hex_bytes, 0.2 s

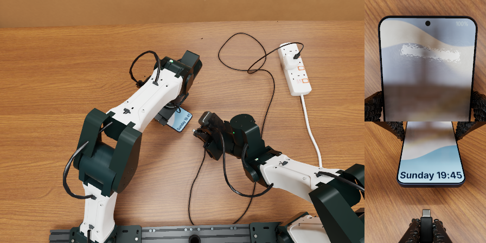R 51 722 229, -70 56 45, 57 4 82, 10. L -59 724 311, -23 97 9, 57 6 82, 76. Camera 789, 0 94 35, 100 0 0

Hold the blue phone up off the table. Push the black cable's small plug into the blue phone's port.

7FD8037FD8057F780FFFF80A8087E37F080080FA5B
